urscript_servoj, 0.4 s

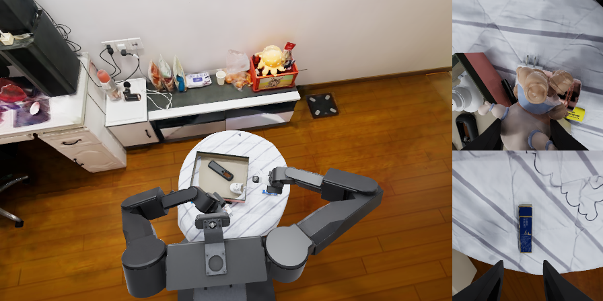R joints -67 62 102 -110 -57 20 62, 308 -276 101, 0 1 -100, 97 -23 0, 37. L joints 41 -22 -74 113 32 -59 -72, 233 -15 105, 4 -35 -94, -65 70 -29, 38. Camera -14 -35 1238, 43 -3 -90, -8 -100 -1
servoj([-1.1769, 1.0738, 1.7824, -1.9156, -1.0030, 0.3452, 1.0869]) # right
rq_move(161) # right
servoj([0.7109, -0.3815, -1.2831, 1.9656, 0.5513, -1.0240, -1.2493]) # left
rq_move(159) # left

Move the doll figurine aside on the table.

servoj([0.7580, -0.0580, -1.4187, 1.7461, 0.5526, -0.8804, -1.3099]) # left
rq_move(255) # left
